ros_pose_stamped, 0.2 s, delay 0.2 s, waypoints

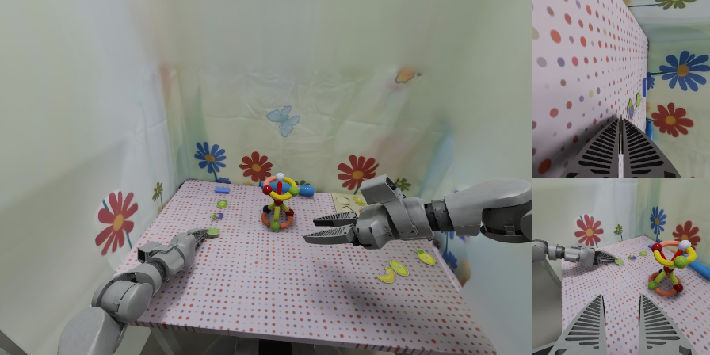R 269 -98 183, 38 74 -55, 86 -50 -8, 59. L 413 241 20, 89 -21 -40, 39 -9 92, 3. Base. Camera -116 25 587, 84 0 -54, 0 -100 0
right_pose: {position: {x: 0.2691, y: -0.0976, z: 0.1832}, orientation: {x: -0.773, y: -0.420, z: -0.393, w: 0.267}}
right_gripper: {position: 0.0594}
left_pose: {position: {x: 0.4129, y: 0.2410, z: 0.0200}, orientation: {x: 0.657, y: 0.520, z: 0.339, w: 0.429}}
left_gripper: {position: 0.0025}
base: {forward: 0.0000, left: 0.0000, turn_left: 0.000}

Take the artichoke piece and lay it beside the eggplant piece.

right_pose: {position: {x: 0.2692, y: -0.0976, z: 0.1832}, orientation: {x: -0.773, y: -0.418, z: -0.395, w: 0.267}}
right_gripper: {position: 0.0604}
left_pose: {position: {x: 0.4079, y: 0.2510, z: 0.0200}, orientation: {x: 0.659, y: 0.516, z: 0.338, w: 0.430}}
left_gripper: {position: 0.0118}
base: {forward: -0.0009, left: 0.0000, turn_left: 0.000}
